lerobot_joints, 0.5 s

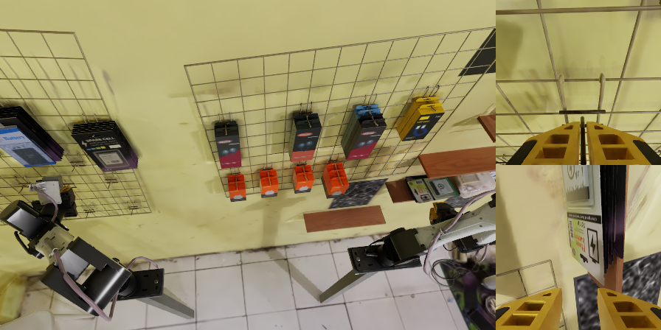R joints -85 141 48 20 -65 20, 180 -699 97, 92 -5 -40, -39 5 -92, 24. L joints 53 61 26 4 45 31, 269 565 355, 93 7 -37, 2 -99 -14, 4. Camera -192 29 1144, 52 -3 -85, -10 -99 -2
{"right_j1.pos": -85.0, "right_j2.pos": 140.8, "right_j3.pos": 47.8, "right_j4.pos": 20.0, "right_j5.pos": -65.1, "right_j6.pos": 20.2, "right_grip.pos": 25, "left_j1.pos": 52.8, "left_j2.pos": 61.1, "left_j3.pos": 26.1, "left_j4.pos": 4.1, "left_j5.pos": 44.6, "left_j6.pos": 31.0, "left_grip.pos": 4}

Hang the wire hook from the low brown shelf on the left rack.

{"right_j1.pos": -85.0, "right_j2.pos": 140.8, "right_j3.pos": 47.8, "right_j4.pos": 20.0, "right_j5.pos": -65.1, "right_j6.pos": 19.9, "right_grip.pos": 25, "left_j1.pos": 50.9, "left_j2.pos": 63.4, "left_j3.pos": 25.3, "left_j4.pos": 9.4, "left_j5.pos": 44.3, "left_j6.pos": 29.1, "left_grip.pos": 0}
